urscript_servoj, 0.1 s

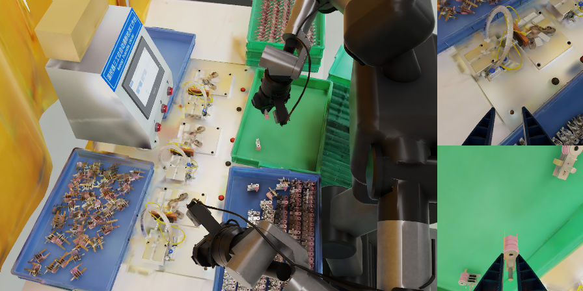R joints -63 -73 80 -128 123 -78 48, 287 -264 65, 10 -18 -98, 87 50 0, 12. L joints -1 69 4 -121 -103 -60 -80, 390 290 172, 51 -35 -79, -57 -82 0, 28. Camera 271 727 1192, 11 -58 -80, -98 -18 0
servoj([-1.0959, -1.2777, 1.3981, -2.2307, 2.1400, -1.3669, 0.8407]) # right
rq_move(225) # right
servoj([-0.0111, 1.2097, 0.0706, -2.1089, -1.8045, -1.0415, -1.4010]) # left
rq_move(183) # left

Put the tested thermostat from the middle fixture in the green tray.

servoj([-1.0825, -1.2641, 1.4039, -2.2123, 2.1602, -1.3580, 0.8413]) # right
rq_move(255) # right
rq_move(181) # left
